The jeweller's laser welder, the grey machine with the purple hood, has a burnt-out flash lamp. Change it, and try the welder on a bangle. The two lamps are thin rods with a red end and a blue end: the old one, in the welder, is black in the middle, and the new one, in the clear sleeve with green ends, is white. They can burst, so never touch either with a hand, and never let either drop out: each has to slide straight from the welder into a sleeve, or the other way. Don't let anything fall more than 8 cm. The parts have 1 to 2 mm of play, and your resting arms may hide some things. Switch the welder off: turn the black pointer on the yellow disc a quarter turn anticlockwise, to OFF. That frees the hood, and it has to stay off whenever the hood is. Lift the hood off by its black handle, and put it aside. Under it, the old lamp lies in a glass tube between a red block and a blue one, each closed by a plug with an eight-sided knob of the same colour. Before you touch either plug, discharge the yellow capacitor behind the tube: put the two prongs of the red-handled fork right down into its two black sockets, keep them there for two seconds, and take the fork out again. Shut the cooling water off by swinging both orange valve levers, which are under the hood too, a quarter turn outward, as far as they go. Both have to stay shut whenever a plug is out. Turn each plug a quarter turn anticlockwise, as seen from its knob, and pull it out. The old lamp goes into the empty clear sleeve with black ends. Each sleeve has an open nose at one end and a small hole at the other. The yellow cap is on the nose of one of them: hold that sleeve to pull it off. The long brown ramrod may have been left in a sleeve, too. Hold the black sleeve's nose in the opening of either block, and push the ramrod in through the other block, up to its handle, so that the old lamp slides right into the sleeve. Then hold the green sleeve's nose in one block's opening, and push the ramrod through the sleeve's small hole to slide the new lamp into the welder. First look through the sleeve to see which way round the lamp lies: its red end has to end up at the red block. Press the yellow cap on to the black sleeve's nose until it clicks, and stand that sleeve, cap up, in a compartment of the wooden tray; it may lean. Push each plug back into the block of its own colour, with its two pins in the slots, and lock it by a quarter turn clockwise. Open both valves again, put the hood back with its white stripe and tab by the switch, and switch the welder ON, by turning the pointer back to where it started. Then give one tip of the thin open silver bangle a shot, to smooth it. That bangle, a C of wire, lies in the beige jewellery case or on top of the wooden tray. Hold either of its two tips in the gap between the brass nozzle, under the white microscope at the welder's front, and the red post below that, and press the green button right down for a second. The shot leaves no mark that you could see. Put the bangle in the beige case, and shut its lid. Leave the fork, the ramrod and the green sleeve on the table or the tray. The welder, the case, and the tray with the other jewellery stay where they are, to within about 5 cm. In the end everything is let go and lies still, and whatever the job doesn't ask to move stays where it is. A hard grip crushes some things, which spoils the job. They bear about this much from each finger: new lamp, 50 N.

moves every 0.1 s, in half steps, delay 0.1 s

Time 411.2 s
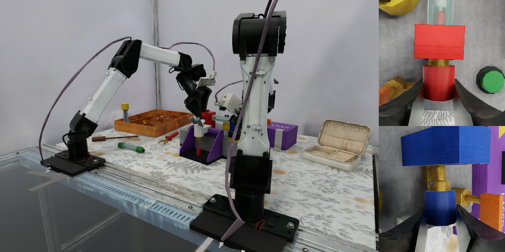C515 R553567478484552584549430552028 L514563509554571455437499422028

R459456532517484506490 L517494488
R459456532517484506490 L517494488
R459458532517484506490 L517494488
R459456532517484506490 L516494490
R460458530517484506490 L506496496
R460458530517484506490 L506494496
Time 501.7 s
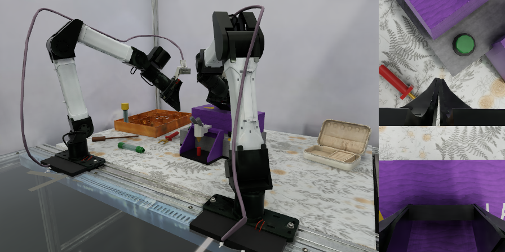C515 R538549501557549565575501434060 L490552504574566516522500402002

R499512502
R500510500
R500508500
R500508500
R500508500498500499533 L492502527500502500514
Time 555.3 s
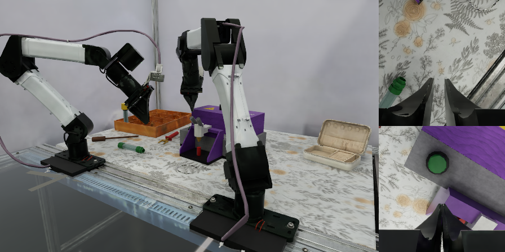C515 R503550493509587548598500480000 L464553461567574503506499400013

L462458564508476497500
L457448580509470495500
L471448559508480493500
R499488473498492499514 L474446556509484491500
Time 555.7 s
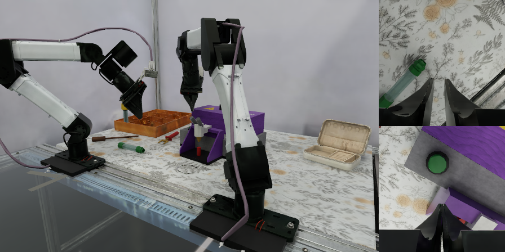C515 R503550493509587548598500480000 L458551471565574515523499403013

R498474446498484499508 L473450560508484493500
R499464420496478498507 L466448575508478493500
R498472431497478497500 L475450561510484492500
R493482429494472495505 L481450557510486492500
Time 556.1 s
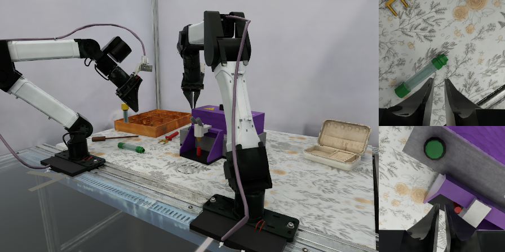C515 R503544487507587550599502484007 L452547481564573525537499407013

R491500423488468492506 L483450562511486490500
R491514408481464489505 L480444579511478490500
R494516427484470493500 L487450567513484491500
R493514429485468493507 L494452566513486491500
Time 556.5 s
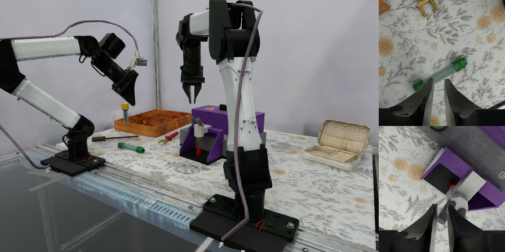C515 R502539476502587549600500495011 L448543490562570535550499413013

R494520427484466491507 L499454574515486491500
R492528415481462489505 L497446595517478488500
R486536404479454488507 L499450605518472490500
R486542399481450489507 L503460600515472491500
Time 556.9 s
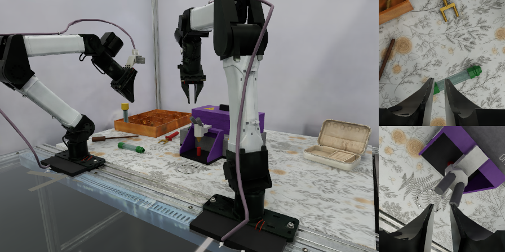C515 R501538466498588547600498509018 L445541499558570541559498420013

R491542419483458490505 L506466579514480493500
R486552424483454490507 L504464559514484493500
R483562431484450491507 L503458543516490494500
R485564445485458493505 L503456532516492494500
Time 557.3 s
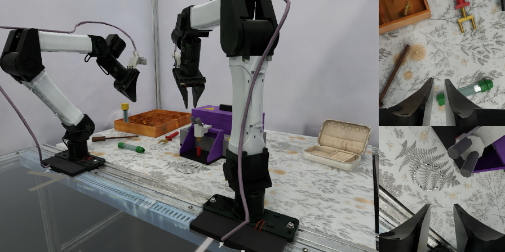C515 R499541453493591541596496527028 L445543507555570545566497425013

R479570453489456495505 L502458529515494496500
R476574465492454499500 L503460528513494495500
R476572470495458498500 L503462528513494495500
R476584471492458499500 L503462528513494495500
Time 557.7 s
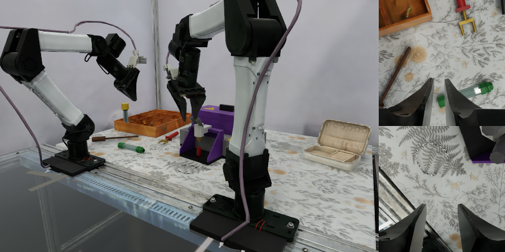C515 R498549444489594533589495545034 L445542507555570546566497425013

R477588479492458499500 L501464527513496495500
R479594479492460499500 L501464527515496496500
R482574485494468499500 L502464525512496497500
R482568492496472500500 L505464524512496497500
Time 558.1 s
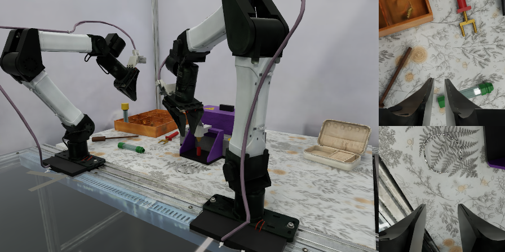C515 R496560439485595527581496559034 L445542508555569547567497426013

R484562497496474500500 L503464523512496497500
R485568493492476499500 L503464523512496497500
R489568491490478498500 L503464523512496497500
R489566491490480498500 L503464523512496497500
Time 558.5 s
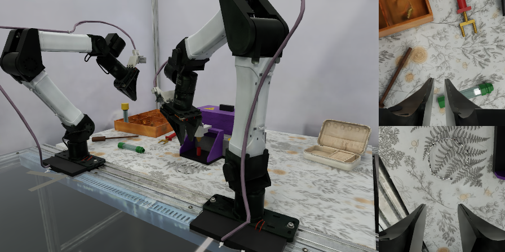C515 R495564438483595526575496566034 L445542508555569547567497426013

R492564490488482497500 L503466523512496497500
R492558490490484498500 L504470521512496497500
R492556490490486498500 L502482516507498499500
R495556487488486497500 L500492511
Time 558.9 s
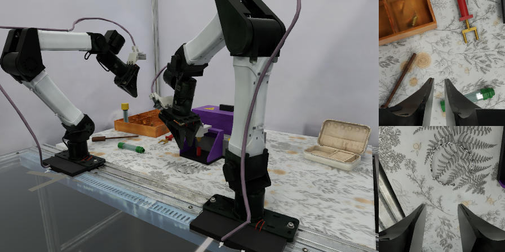C515 R494568438482595524572496569034 L446538510556567550567499426013

R495556487488486497500 L500492509
R495552487488488497500 L499492508
R498546486488488497500 L499490508
R497540488490490498500 L499492508
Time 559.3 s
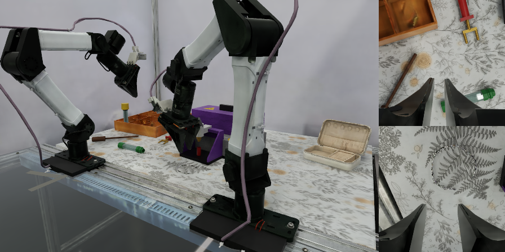C515 R494571438481596523570497571034 L446538510555567550567499426013

R498538486490492498500 L499492508
R498538486490492498500 L499492506
R498538486490492498500 L499492506
R500538485488492497500 L499492508
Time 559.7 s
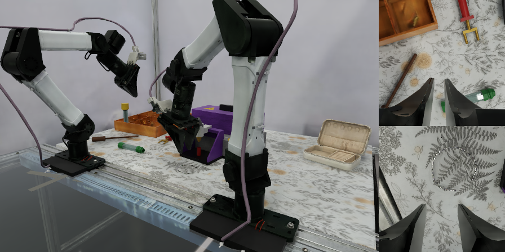C515 R493571438481596523570497572034 L446538510555567550567499426013

R499538487488492497500 L499492508
R500538485488492497500 L499492506
R500538485488494497500 L499492506
R500538485488494497500 L499492506
R500538485488494497500 L499492506
R500538485488494497500 L499492506
R500538485488494497500 L499494506
R499534487490494498500 L499496506
R500520491494494499500 L498498504
R496506498 L498498504
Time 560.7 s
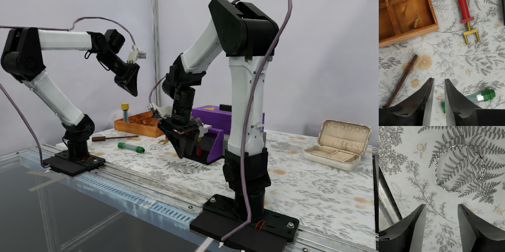C515 R494575436482597518568499573034 L446538510556566550568499426013

R497498503 L498498504
L498498504
hold
hold
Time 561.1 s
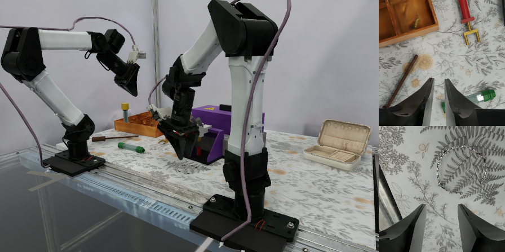C515 R494576436482597517567500574034 L446537510555566550568499426013

hold
R495514502502506501494
R489526504502514501494
R488536501500518500493
R490538502498520499500
R496536505501518498500
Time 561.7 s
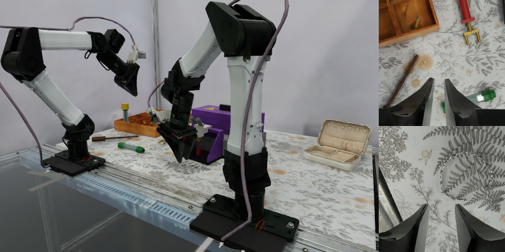C515 R492579436481597517569501572028 L446537511555566551568500427013

R499532508503514499500
R501524507503512497500
R501522507503510497500
R503520508503508497500
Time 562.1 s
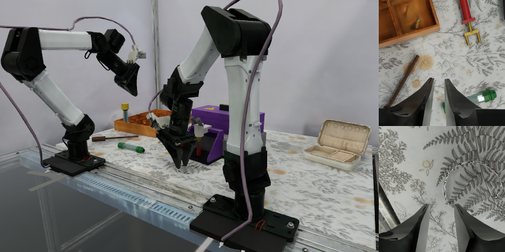C515 R491584436481597517572502570027 L446537511555566551568500426013

R505520504503508497500
R507520503502506496500
R507520503502506496500
R506520505502506495500
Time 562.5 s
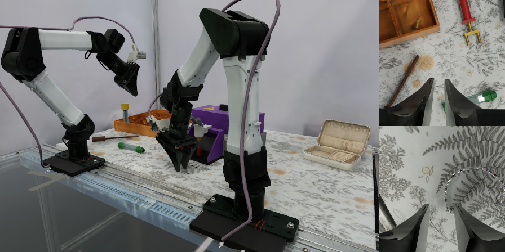C515 R491586436481597517572502569027 L446537511555566551568500426013

R506520505502506495500
R506516505502506495500
R506510505503506497500
R507506503503506497500
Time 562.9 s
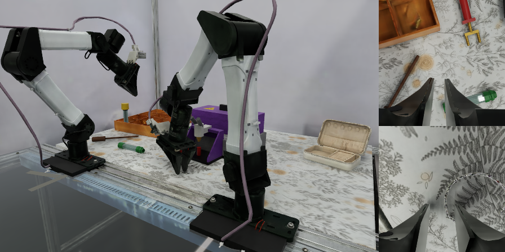C515 R491588436481597517572502570027 L446537511555566551568500426013

R508504501502506496500
R508504501502506495500
R507504503502506495500
R507504503502508495500
R508504501502508496500
R508504501502508496500
R509504500502506496500
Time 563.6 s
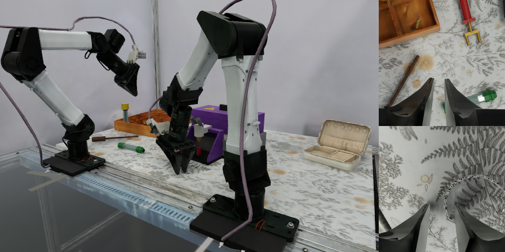C515 R490589436481596518572502569027 L446537511555566551568500426013

R511504500502506496500
R511504500502506496500
R511504500502506495500
R511504500502506495500
R511504500502506495500
R511504500502506496474
R509504500502506496474
R507504499499506497483
R507504494497506497500
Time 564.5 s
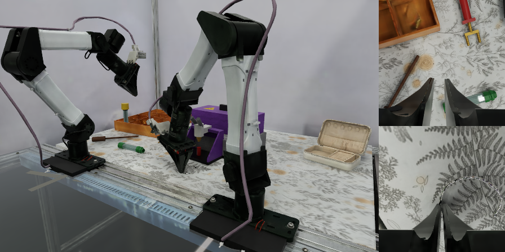C515 R491589437482596520572500569003 L446537511555566551568500426013

R507504494497506497500
R507504494497506497500
R507494494497506497498
R507484494
R507470494
R507456494
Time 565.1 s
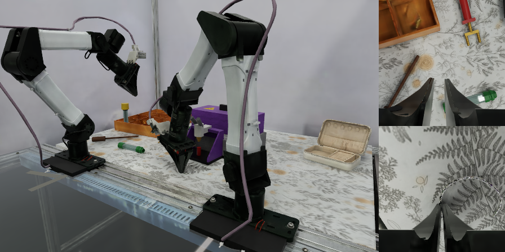C515 R491589437482596520573500568003 L446537511555566551568500426013

R504440495
R501424503
R499416506
R500416504
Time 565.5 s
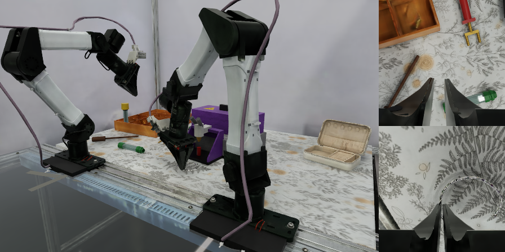C515 R491584436483597517573500568003 L446537511555566551568500426013

R502438501
R505456498
R505470498
R504474500
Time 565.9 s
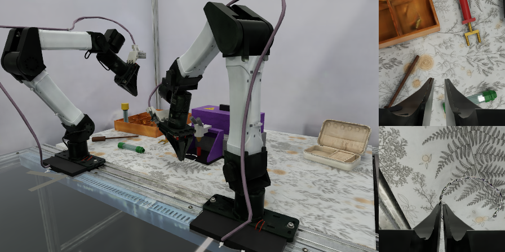C515 R491578436483597517573500568003 L446537511555566551568500426013

R500474504
R499472506505502502498
R499472508505502502498
R499472508505502502498
R499472508505502502498
R499472508505502502498
R499472508505502502498
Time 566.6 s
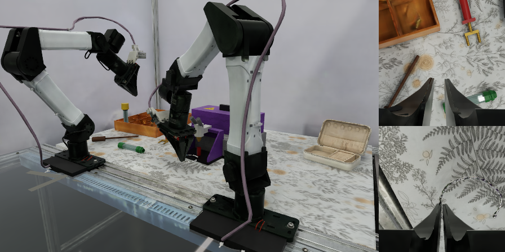C515 R492578436484597516573501568003 L446537511555566551568500426013

R499474508505502502498
R499482506
R501492503
hold
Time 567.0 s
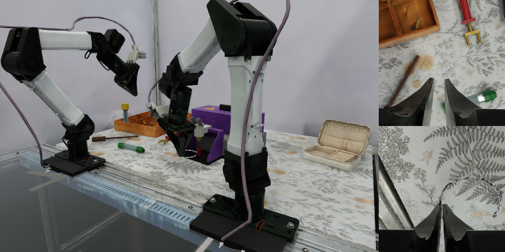C515 R491575437482596519573500568003 L446537511555566551568500426013

R501504498
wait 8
R527502488
R556500477
R569500470
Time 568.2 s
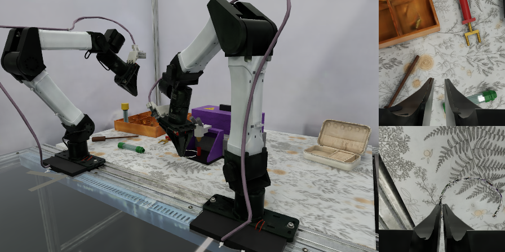C515 R492574436482597519574500567003 L446537511555566551568500426013

R586500460
R586504455498494499498
R576510453495492498498
R581512453494492499498
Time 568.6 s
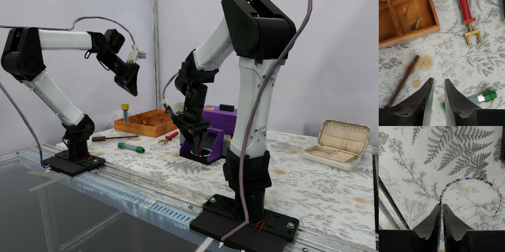C515 R504572433484596523577498564003 L446537511555566551568500426013

R582510456493492501498
R574512459493492501498
R574512463493492501498
R569514468492490503498
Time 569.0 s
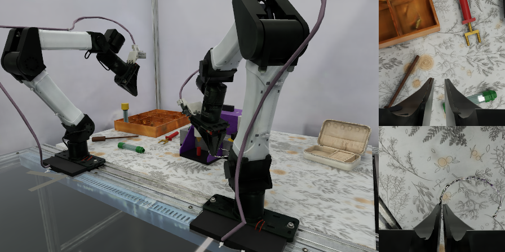C515 R517571430485596524578497562003 L446537511555566551568500426013

R579516472490494502498
R586516475492496503498
R559516476492492503498
R557514480493492506498
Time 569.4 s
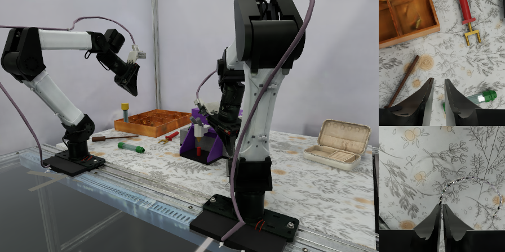C515 R530571429487596524581496558003 L446537511555566551568500426013

R561514482493492506498
R562512484494494508498
R570512490495496506498
R569508498497494507498
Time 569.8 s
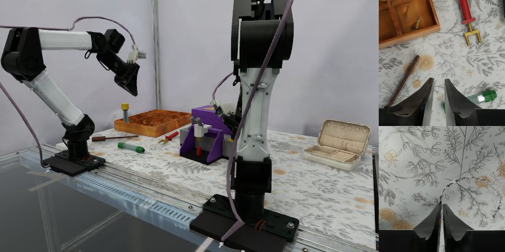C515 R542572427488597523583497555003 L446537511555566551568500426013

R562504504499494508498
R567502508499496508498
R567504513500496509498
R560504514500496509498
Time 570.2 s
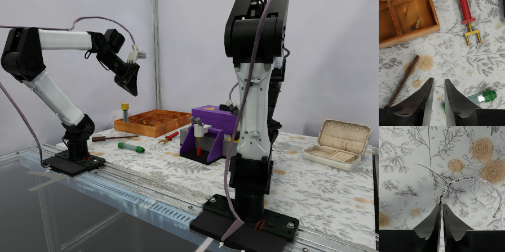C515 R554572428489597523585497552003 L446537511555566551568500426013

R563506520500498509498
R563504526500500509498
R558504526500500509498
R560506527500504509498
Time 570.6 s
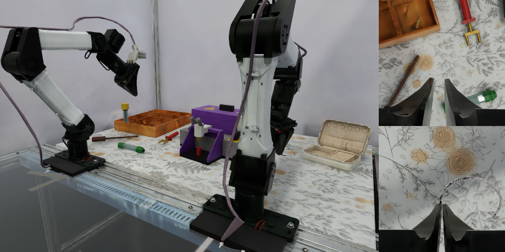C515 R566571432490597523587497549003 L446537511555566551568500426013

R561506525501504512498
R555506525501504512498
R560508527501506512498
R560508527500506511498
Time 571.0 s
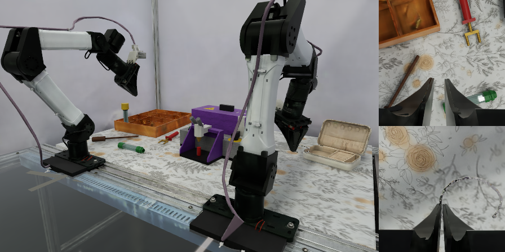C515 R578571437492597524590497543003 L446537511555566551568500426013

R545508522500504511498
R546510525500504511498
R539512524499506513498
R542512534501508513498
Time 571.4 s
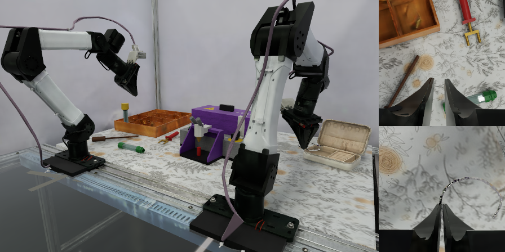C515 R588571442493597525592497539003 L446537511555566551568500426013

R542514539501510513498
R531516538501512513498
R523516541500514515498
R518516543500516515498
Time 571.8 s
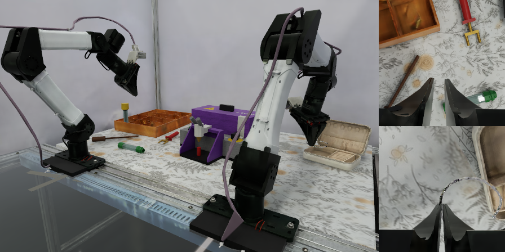C515 R597571449494596526594496535003 L446537511555566551568500426013

R517516545500516515498
R514518546498516514498
R512518547498516514498
R509520544498516514498
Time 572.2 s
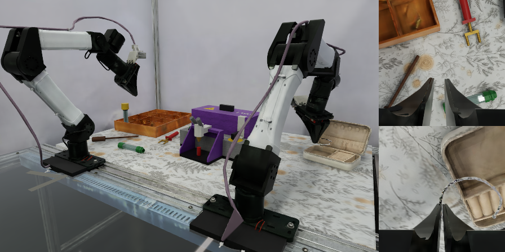C515 R604571457495596528596497527003 L446537511555566551568500426013

R503520537498512514498
R498520530496510514498
R490518517496506514498
R489518515497506512498
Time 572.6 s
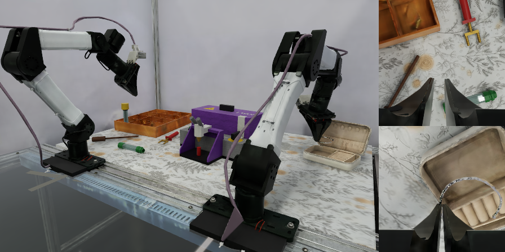C515 R608572464496596529598498520003 L446537511555566551568500426013

R486518511497504512498
R491516516497504512498
R492518518498504510498
R493520516498502510498
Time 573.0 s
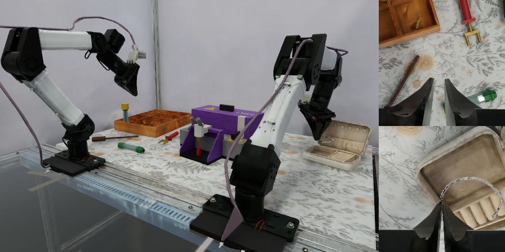C515 R609572466496596528598499517003 L446537511555566551568500426013

R490522513495502511498
R489520510496502509498
R486520507496500509498
R482520501496500509498
